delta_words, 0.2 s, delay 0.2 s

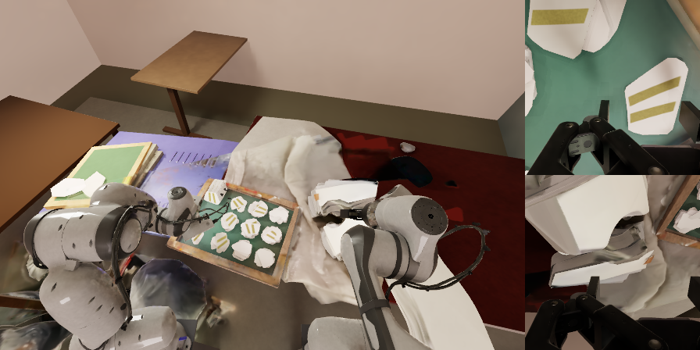R 314 693 385, 0 87 49, -100 -3 5, 89. L -319 1064 504, 1 100 2, -87 2 -50, 74. Camera 1094, 0 78 63, 100 1 0

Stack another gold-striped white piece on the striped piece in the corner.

L right 59 up 28 away 18 tipnear 1 close 1
